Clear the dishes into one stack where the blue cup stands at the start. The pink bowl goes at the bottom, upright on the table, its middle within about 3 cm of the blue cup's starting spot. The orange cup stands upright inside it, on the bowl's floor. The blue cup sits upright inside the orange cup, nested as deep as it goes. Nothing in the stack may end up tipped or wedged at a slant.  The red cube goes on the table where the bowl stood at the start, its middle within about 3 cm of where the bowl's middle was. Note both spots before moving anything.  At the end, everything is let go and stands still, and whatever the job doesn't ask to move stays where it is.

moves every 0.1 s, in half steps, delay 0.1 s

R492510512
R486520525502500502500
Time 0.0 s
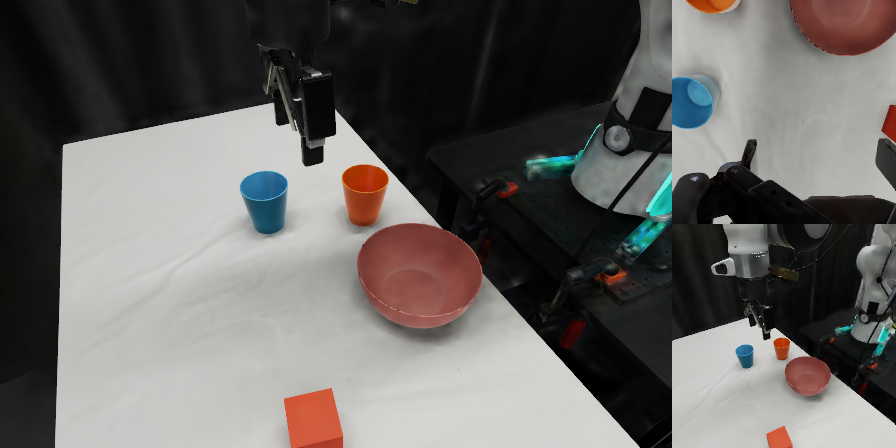C543 R492570356501600498541498409087e595458392

R469544553507500503490
R453562576509500504490
R437584597514498508460
R429598609516496509464
R432608602518496509460
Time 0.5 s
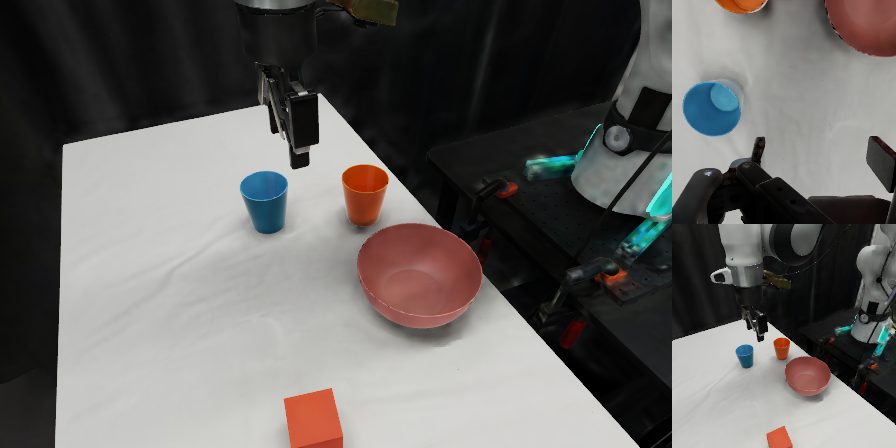C543 R486580369499600504540504408061e589460392

R438610591516496509476
R451602564513496506492
R461592542509496506500
R470568524507498505500
R472548513503498506500
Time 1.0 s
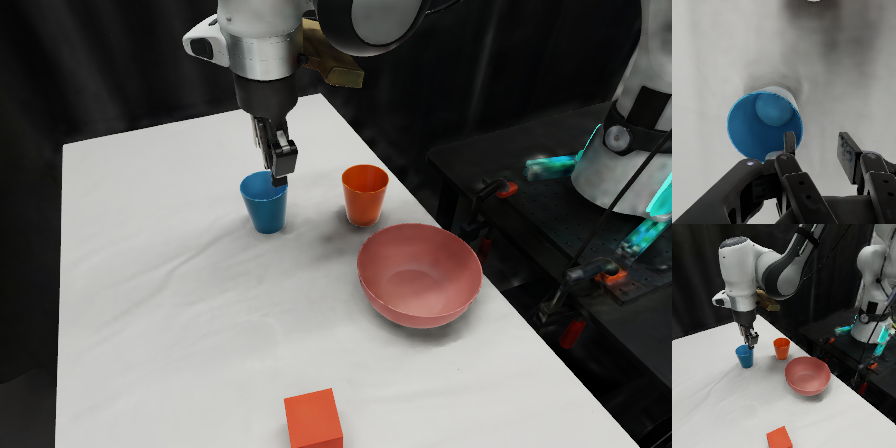C543 R480600381497599511541511409037e577466390

R475524509
R477506506
R481498506
R481494506
R483496507
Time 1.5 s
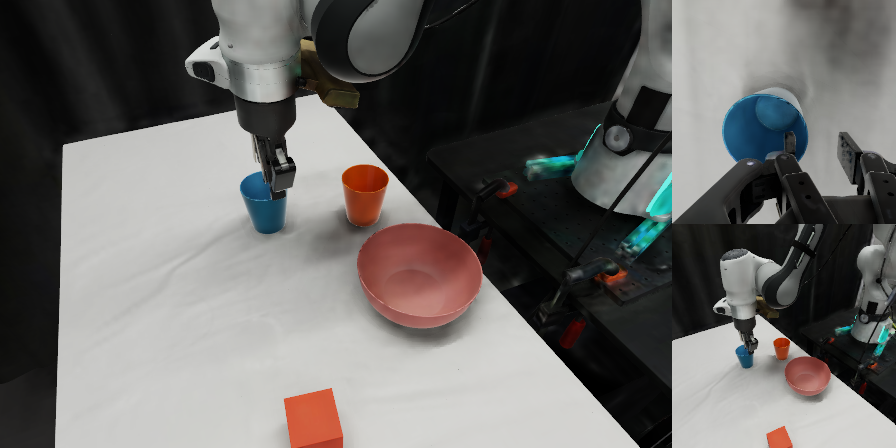C543 R479604381496599511541512409037e574468389

R483496507
R487498506
R491500504
R494502501
R498502500
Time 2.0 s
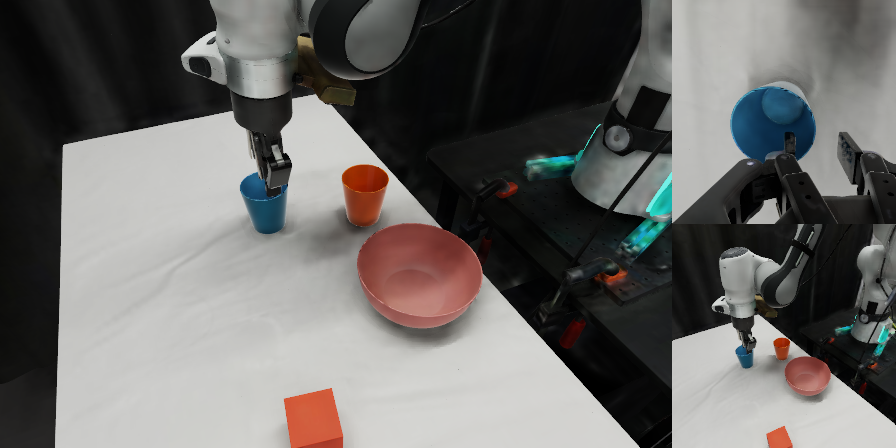C543 R477603382495599512541513410037e574468389

R498502498
hold
hold
hold
hold
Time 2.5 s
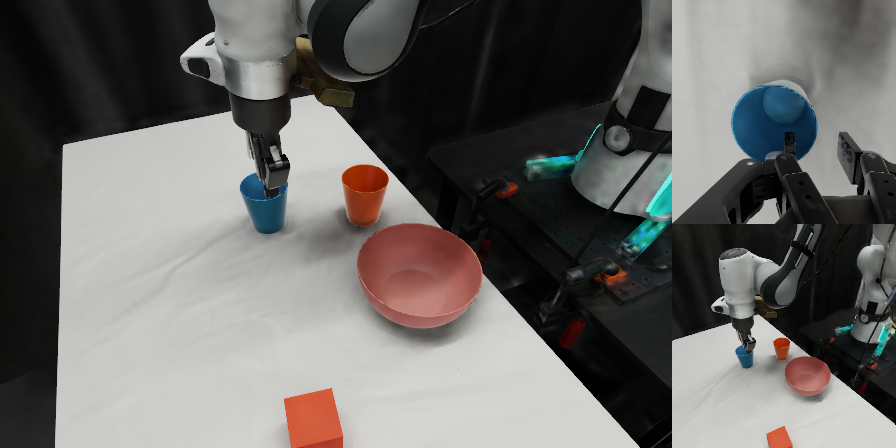C543 R476603382494599512541513410037e573469389

hold
R502514498
R504528497
R502542500
R502552502
R500546502
R500536502
R498518502
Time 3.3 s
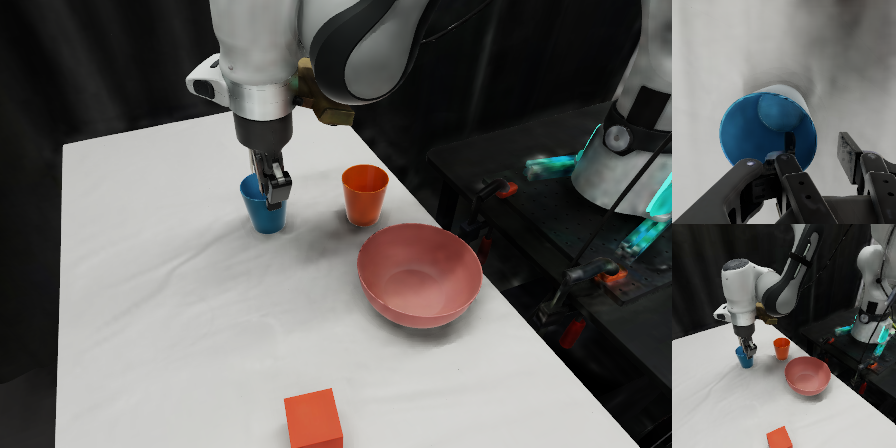C543 R477611382495599512541513410037e570471388

R496506503
R496498503
R499496504
R501498504
hold
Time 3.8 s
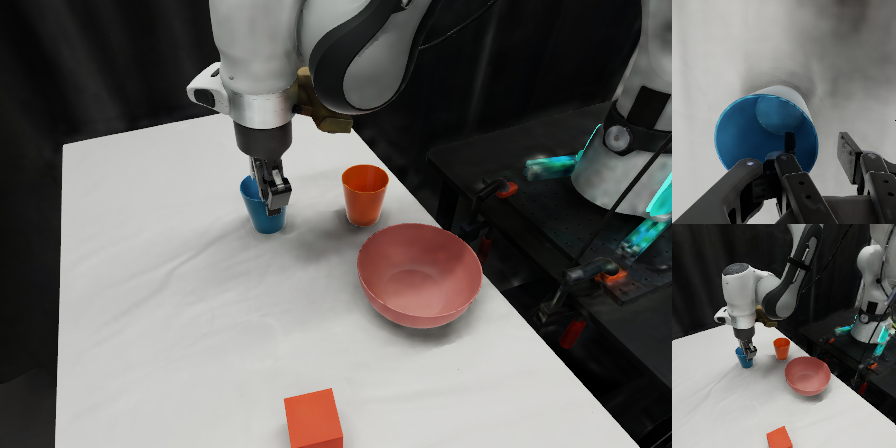C543 R476612382495599512541513410037e569473388

R502498502500500500463
R502500502500500500463
R502500500500500500464
R502500500500500500480
R502500500500500500495
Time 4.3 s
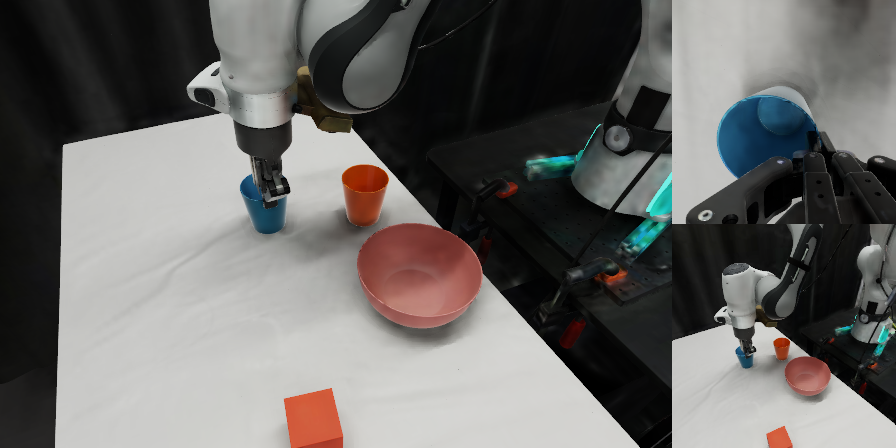C543 R476612383495599512540513409004e569473388

hold
R502480500
R502460500
R502418500
R504380501
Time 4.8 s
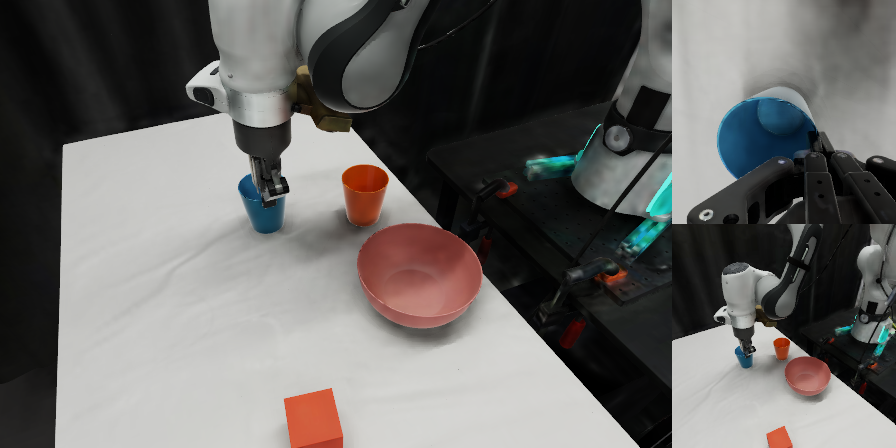C543 R475611382494599512540513409003e571471389

R511360502
R514356501
R520382500
R520412500
R520450498501496494497
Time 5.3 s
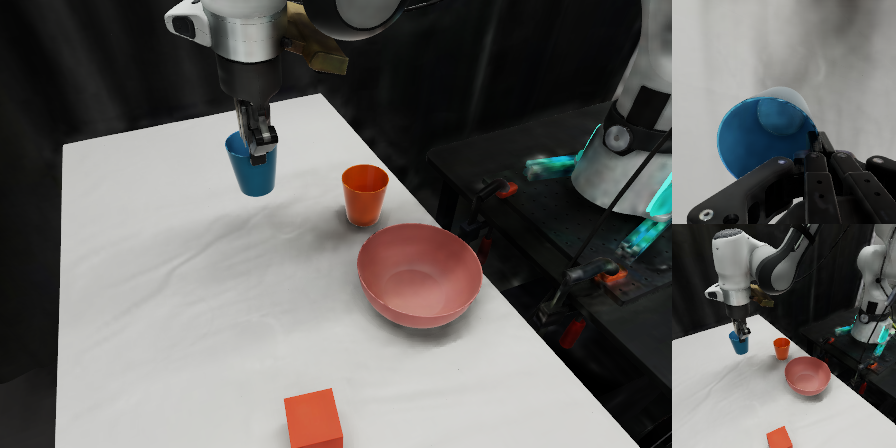C543 R474589383493599512538514409003e579465391

R518476497501494494497
R515490495501494494497
R513492495501494496497
R513490495499494496497
R513490495499494496497
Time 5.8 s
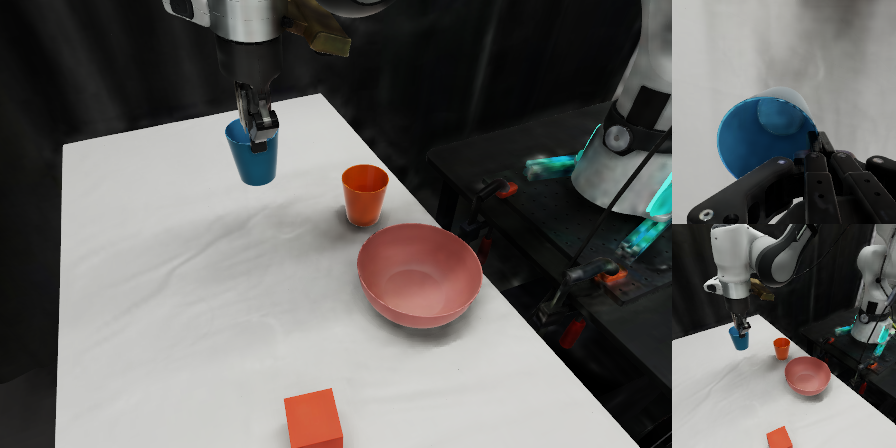C543 R475587383494599512539514409003e581463392

R511490496
R509490496
R507490497
R505492495
R506496497
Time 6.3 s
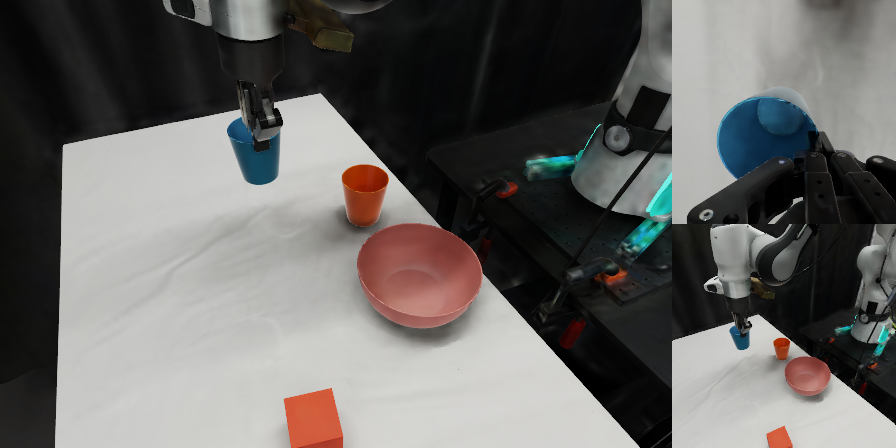C543 R476586383495599513541514410003e582463392

R504500497
R504504499
R504504499
R504504499
hold
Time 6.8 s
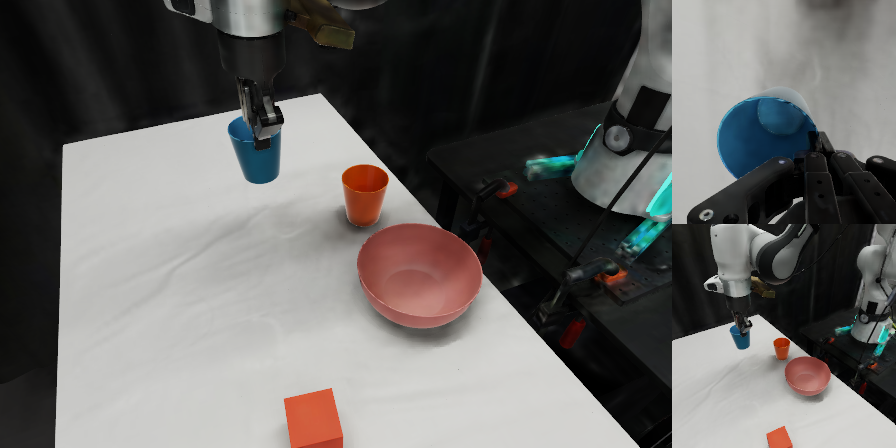C543 R476586383495599512541513410003e582463392

hold
hold
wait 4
R519500503
R540500505
R584498513
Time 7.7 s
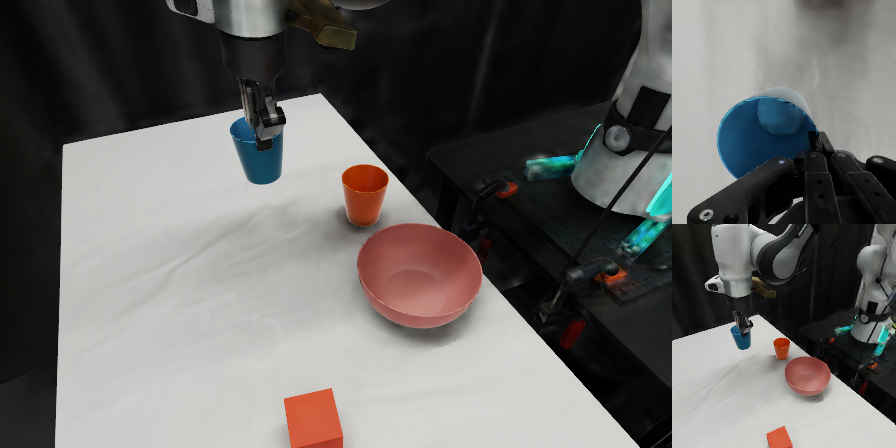C543 R478586383495599512541513410003e585462393

R621496518
R653492524
R670488529
R658486528503502506497
R641484525503502506497
